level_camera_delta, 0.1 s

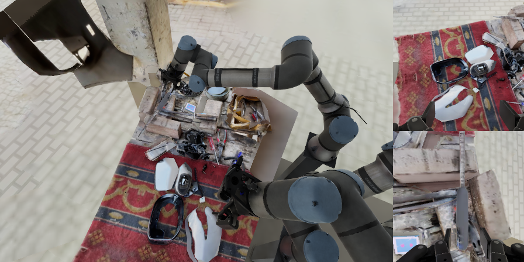R -157 907 827, -38 92 -4, -86 -34 39, 45. L 67 639 157, -44 87 21, 44 0 90, 88. Camera 1122, 0 85 52, 100 0 0

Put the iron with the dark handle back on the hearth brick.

done
